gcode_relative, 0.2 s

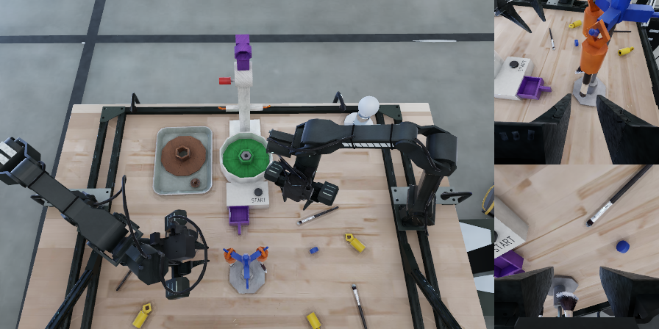R 15 -119 112, -45 13 -88, -46 -88 10, 52. L -138 112 184, 9 -76 -64, -99 -11 -1, 26. Camera -294 4 1020, 42 1 -91, 0 -100 -1

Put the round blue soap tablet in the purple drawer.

T1 G91 G1 X-25.4 Y-8.5 Z-17.0 A0.9 B3.9 C11.8 S52.2
T2 G91 G1 X0.0 Y0.0 Z0.0 A0.0 B0.0 C0.0 S26.5
